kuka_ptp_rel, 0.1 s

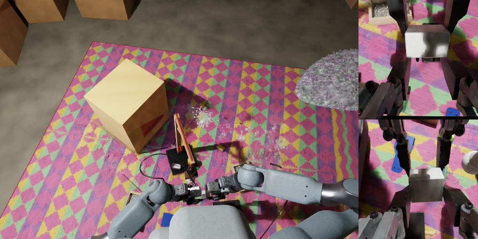R joints 12 25 -80 124 35 -28 -31, 259 -74 292, -5 52 -86, 100 9 -1, 38. L joints 62 -55 8 -121 10 42 54, 257 -51 271, 5 -67 -74, -100 -9 1, 35. Camera 42 43 1476, 48 0 -88, -3 -100 -2

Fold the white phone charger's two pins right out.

R: GRIP(0.0)
L: PTP_REL {A1 0.02, A2 -0.01, A3 -0.01, A4 -0.06, A5 0.00, A6 0.00, A7 0.01}
L: GRIP(40.3)
